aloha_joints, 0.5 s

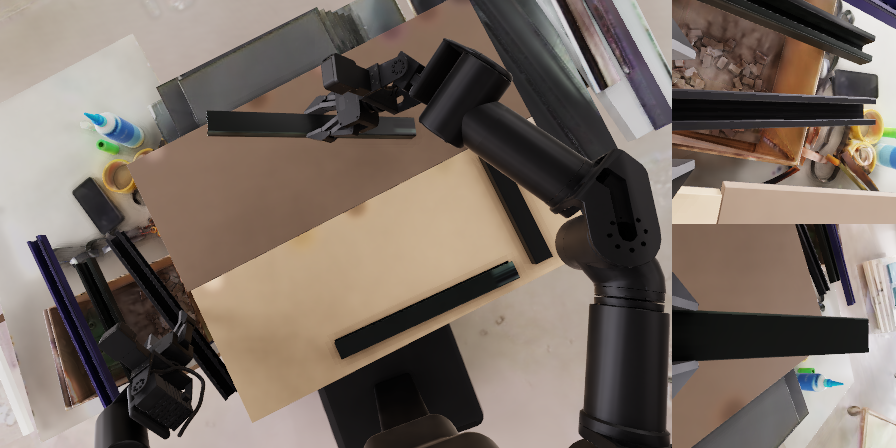R joints -86 -28 93 -59 -64 23 51, 618 -45 148, 13 78 -62, 97 -24 -10, 37. L joints 17 43 21 -126 114 62 77, 356 384 36, 48 15 -87, 31 -95 0, 73. Camera 396 -24 919, 5 1 -100, -35 -94 -3
[0.302, 0.758, 0.367, -2.193, 1.985, 1.086, 1.339, 0.69, -1.493, -0.488, 1.624, -1.022, -1.122, 0.396, 0.889, 0.35]

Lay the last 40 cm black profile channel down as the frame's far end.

[0.302, 0.758, 0.367, -2.193, 1.985, 1.086, 1.339, 0.69, -1.555, -0.310, 1.912, -0.741, -0.836, 0.147, 1.171, 0.00]
